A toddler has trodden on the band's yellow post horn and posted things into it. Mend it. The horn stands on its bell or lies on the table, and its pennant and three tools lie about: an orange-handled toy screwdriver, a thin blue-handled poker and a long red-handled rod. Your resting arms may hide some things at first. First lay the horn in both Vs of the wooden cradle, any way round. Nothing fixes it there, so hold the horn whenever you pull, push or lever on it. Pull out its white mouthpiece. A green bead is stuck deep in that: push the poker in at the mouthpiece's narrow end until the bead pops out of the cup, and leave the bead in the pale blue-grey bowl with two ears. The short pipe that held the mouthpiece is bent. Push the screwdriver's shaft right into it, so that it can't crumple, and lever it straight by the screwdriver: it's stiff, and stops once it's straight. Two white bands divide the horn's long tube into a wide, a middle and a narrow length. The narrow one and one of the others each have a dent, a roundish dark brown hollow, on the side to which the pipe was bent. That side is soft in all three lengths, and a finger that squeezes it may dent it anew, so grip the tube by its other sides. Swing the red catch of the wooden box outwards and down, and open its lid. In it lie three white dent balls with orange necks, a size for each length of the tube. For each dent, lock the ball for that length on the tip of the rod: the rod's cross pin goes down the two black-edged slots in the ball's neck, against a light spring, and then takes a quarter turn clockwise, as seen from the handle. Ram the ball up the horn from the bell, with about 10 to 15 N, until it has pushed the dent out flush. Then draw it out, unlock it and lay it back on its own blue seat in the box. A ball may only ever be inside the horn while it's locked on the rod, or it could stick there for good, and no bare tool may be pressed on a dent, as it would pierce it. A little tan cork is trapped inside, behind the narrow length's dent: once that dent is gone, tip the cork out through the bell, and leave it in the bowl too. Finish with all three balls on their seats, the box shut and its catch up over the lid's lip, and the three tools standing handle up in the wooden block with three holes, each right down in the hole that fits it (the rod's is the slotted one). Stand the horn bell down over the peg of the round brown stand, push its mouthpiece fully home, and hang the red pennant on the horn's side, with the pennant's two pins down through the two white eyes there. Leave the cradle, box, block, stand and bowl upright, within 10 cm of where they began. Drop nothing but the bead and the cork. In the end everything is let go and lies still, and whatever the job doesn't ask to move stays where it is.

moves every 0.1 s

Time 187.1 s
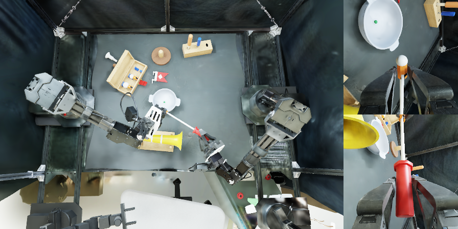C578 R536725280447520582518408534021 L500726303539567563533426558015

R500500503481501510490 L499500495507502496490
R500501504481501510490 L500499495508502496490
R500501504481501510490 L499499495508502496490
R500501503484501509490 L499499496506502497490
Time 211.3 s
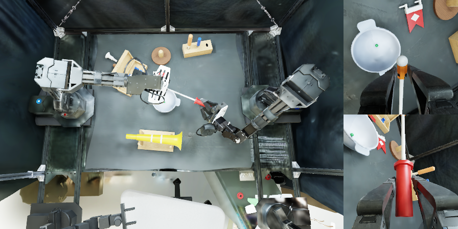C578 R538728314437525573521414547021 L499725330506596529534471589014

R503498495 L504497496497499498490
R508498494 L504497496497499498490
R510499493 L504497496498499498490
R511499493 L503497497
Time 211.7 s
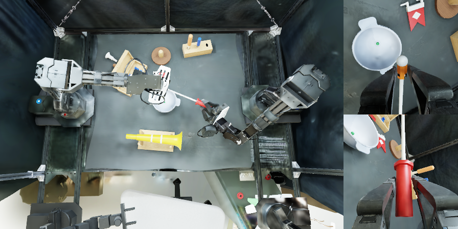C578 R540728313437524574521414547021 L499725329507596527534472590014

R510499494 L502497498
R510499495 L501498500
R511500496
R512500496
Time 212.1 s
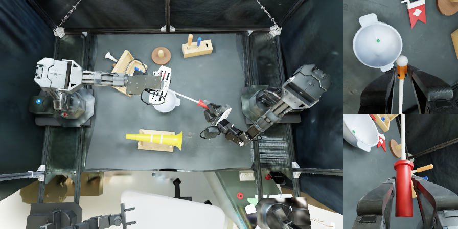C578 R542727311437524573522414547021 L500724328508596527534472590014

R509500497
R506500498
R504500499
R504499499
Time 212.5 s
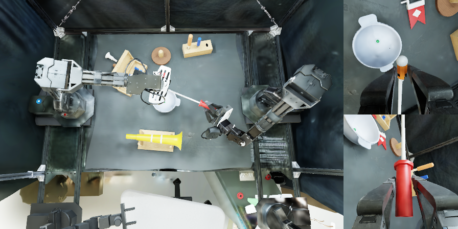C578 R543728311437524573521414547021 L500724328508596527533472590014

R503499499
R503499499
R502499500
hold
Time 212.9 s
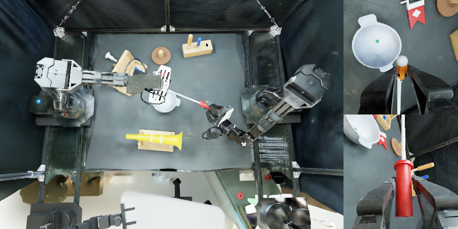C578 R544728311436525573521414547021 L500724329508596527533472590014

hold
hold
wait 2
R509500497499501499490 L493502503501500499490
R517500495499502498490 L487504507502500498490
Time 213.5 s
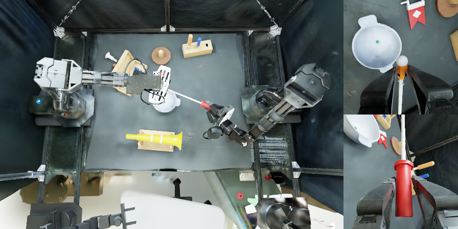C578 R546728310437526573521415548021 L499725329508596527533472590014

R510496503496505493490 L490512511507499492490
R499494512494509488490 L496519514511499487490
R490489521490512486490 L500524513513502483490
R487486524488513485490 L500524510514505482490
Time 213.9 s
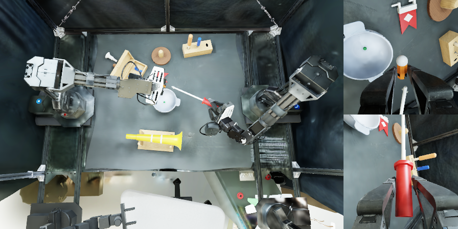C578 R547726314449540576512415552021 L498732334522589539524456587014

R488483527487512485490 L498520509513507482490
R489482529487512486490 L496516510513509482490
R492482531487512486490 L495512512512512482490
R493482532487511486490 L495509513511514482490
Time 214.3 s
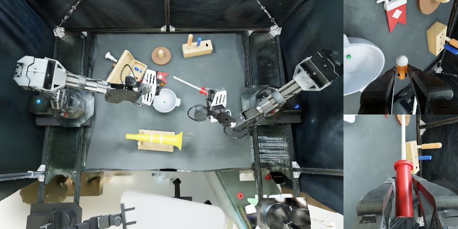C578 R544720325469559575503422562021 L497737339545575549517440578014

R495483532487510486490 L495508513505516484490
R496484531486510486490 L496509513501517485490
R496485532486510486490 L495511512494517490490
R495484532486510486490 L494514506489518494490
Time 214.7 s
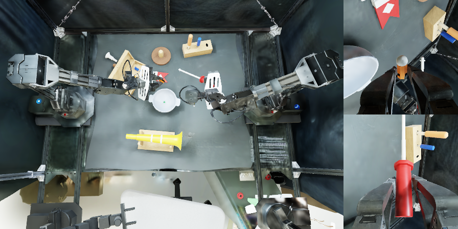C578 R544716335491574567495432573021 L497739343566565537517439577014

R495485535485510486490 L492512502485517497490
R495485537485509486490 L490511500483516499490
R497485539486508486490 L489507500482514500490
R499485540487507487490 L489504500482512500490
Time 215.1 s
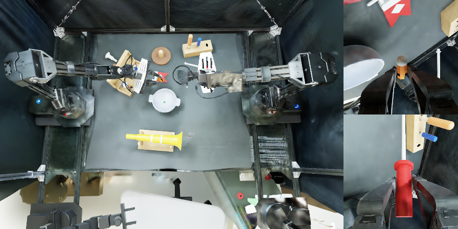C578 R544711348512583554490447584021 L495741345572568512530454584014

R499489530490505491490 L492501500486508500490
R501490531490505492490 L489501504488508504490
R503489534489504490490 L488500507488508508490
R504490532491504491490 L487502508490508509490
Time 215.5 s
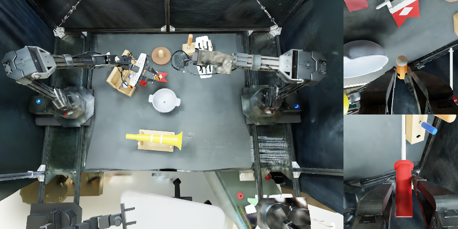C578 R546708358527586543488459590021 L491740347569572495538469587014

R507491534491504491490 L485508510494506512490
R507491536489503491490 L482513511496505516490
R506492533490503492490 L484513510497504515490
R508493537490504493490 L483514511499503515490
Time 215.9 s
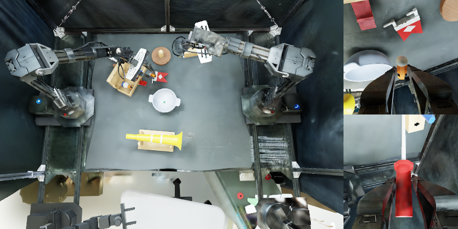C578 R550706369539587531487472595021 L486742351556582488546481586014

R508494539489503493490 L482515511500502516490
R508494538489502493490 L483514511500501516490
R509496541489502495490 L483514511500500515490
R508499541488502496490 L483514512501500515490
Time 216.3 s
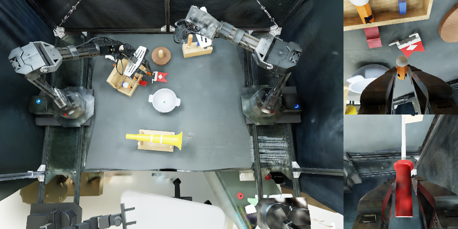C578 R552705381549585518487486598021 L480746355541591489549489586015

R508500543488501496490 L482514512501499516490
R506499531492501498490 L487510508501500511490
R507500529493501500490 L485510510502499513490
R506500528493500500490 L482511512502498515490
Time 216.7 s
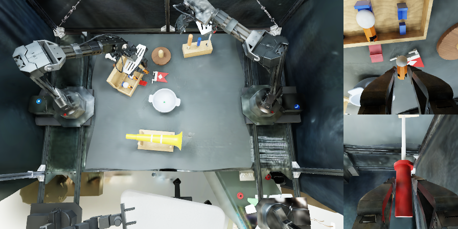C578 R555706392553584508487498599021 L475749359527596492548494587015

R507501528493500500490 L482510512502498514490
R506499520496501501490 L483509512503498513490
R503497510 L484507512503498512490
R500496505 L486506510503498511490
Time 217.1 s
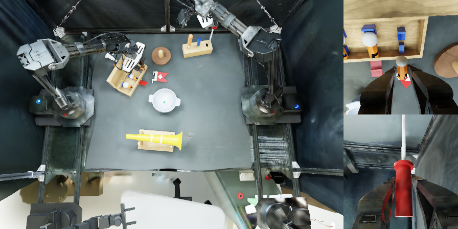C578 R556707397555584503489504599021 L470751364513599496546497589015

R500496504501499503490 L488506508502499509490
R500496504 L491505505501499507490
R500496504 L494507503500499505490
R500495503 L495509502500500504490
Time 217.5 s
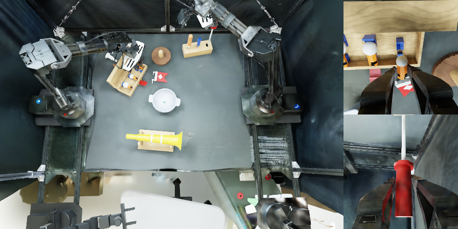C578 R556707397554584504488503599021 L468753366506600499545498589015

R501495502 L496510501
R501496502 L496511501500499503490
R501497500 L497509501
R500497500 L497507499
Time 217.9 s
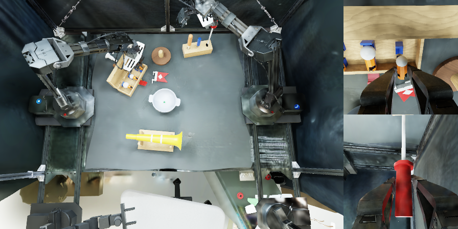C578 R556707398553585504488503599021 L467755367505600499544498590015

R500497500 L497505498
L497504499
L497504498
L497503499
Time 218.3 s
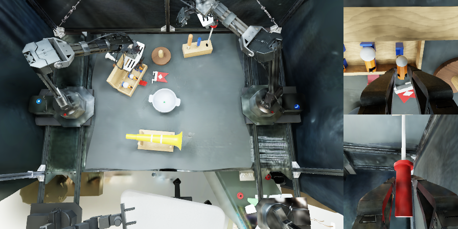C578 R556706398552585504488503599021 L467755367504600499544499590015

L498502499
L498502499
L498501499
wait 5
R500504501499499500490 L500503499500501500490
R500508501499498500490 L500504498500502500490
R500509501498497500490 L500505498
